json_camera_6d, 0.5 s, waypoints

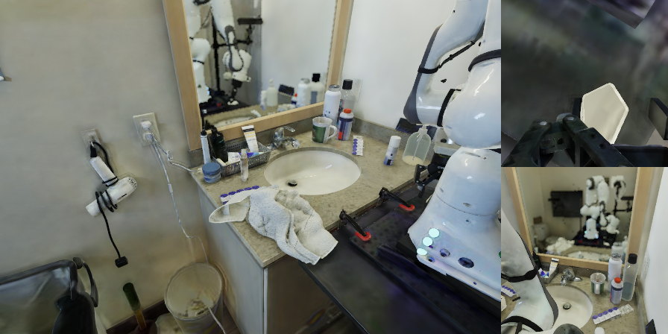R 583 102 773, -15 96 22, -90 -23 38, 68. Camera 523, -3 -85 -52
{"arm": {"position": [0.583, 0.102, 0.773], "rotation": [-0.417, 0.134, -0.899, -0.896, -0.229, 0.381], "gripper": 0.068}}

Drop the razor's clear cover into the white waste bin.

{"arm": {"position": [0.592, 0.107, 0.774], "rotation": [-0.437, 0.155, -0.886, -0.890, -0.215, 0.401], "gripper": 0.067}}
